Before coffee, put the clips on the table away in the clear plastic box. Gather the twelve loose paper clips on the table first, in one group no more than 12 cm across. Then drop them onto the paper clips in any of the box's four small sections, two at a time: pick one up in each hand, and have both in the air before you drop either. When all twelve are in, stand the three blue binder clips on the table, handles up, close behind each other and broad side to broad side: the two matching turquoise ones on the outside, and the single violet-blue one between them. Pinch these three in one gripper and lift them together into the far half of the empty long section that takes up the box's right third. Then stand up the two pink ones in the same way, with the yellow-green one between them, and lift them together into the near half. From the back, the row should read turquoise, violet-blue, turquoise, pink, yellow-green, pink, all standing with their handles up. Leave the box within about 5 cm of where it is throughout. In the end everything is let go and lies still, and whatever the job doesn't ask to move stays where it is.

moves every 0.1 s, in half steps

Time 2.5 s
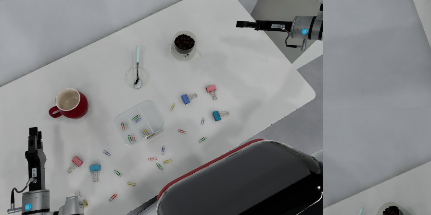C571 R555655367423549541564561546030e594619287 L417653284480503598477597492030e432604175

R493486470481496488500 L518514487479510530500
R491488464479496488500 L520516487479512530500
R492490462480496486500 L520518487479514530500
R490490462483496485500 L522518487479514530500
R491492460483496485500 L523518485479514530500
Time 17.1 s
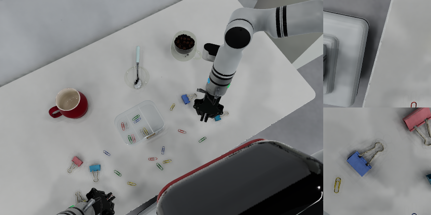C571 R530690303491594467597500475006e583585323 L460690244524594524430500572006e417586186

L500496504
L500496504
L501498503
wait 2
R484504479500514500494 L521504512500514500495
R470510458500528500494 L542510523500526500495
R459510444499530502494 L556510530499532497495
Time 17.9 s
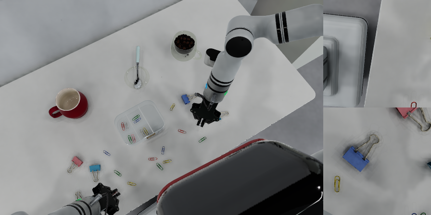C571 R526691298488594469592499460006e582586322 L465691248527594521439500579006e417588192

R457508443499532502494 L559508529498534499495
R455506442500532504494 L559506534500534500495
R456506440501532503494 L562504533500536500495
R457506438501532503494 L561506530500534500495
R453506437500530504494 L561506530500534500495
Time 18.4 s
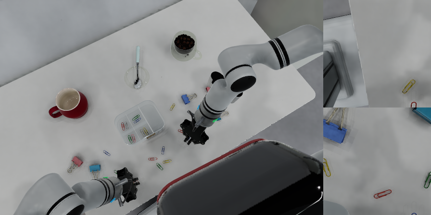C571 R516693284478594475574500432006e580592320 L479692256532594512466499594006e420592211

R455510437499530502494 L560510528498536499495
R458512437499530502494 L559514529498536499495
R457520438501532503494 L556524526498534499495
R461530440499532502494 L554532522498534499495
R471534454499518502494 L536536513498520499495
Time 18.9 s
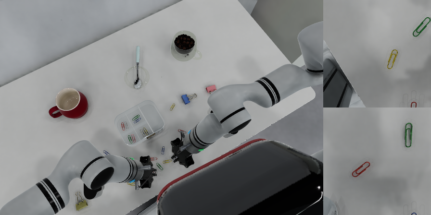C571 R506698271471594483551500414006e576607310 L491698263534594502495500600006e429596227

R486536471497506501494 L521536506501506498495
R495526488 L508526497e516526490
R496512494e506516483 L504514497
R497502496499500502514e509512487 L501506498498500499514
R499500497500502500507 L499502497497500501508
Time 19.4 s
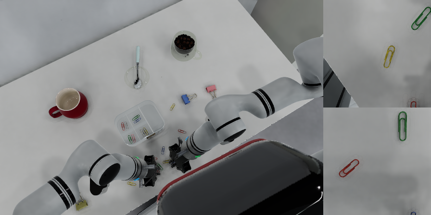C571 R505702269471594483550500413007e576612306 L493702263535594501498500600008e432600228

R501496498500500500505 L499498497499498502505
R497492496 L500494500e500508491
R498478499500500500504 L498480499500502500504e494500490
R499464502 L500468496498500499505
R499454502 L499456497
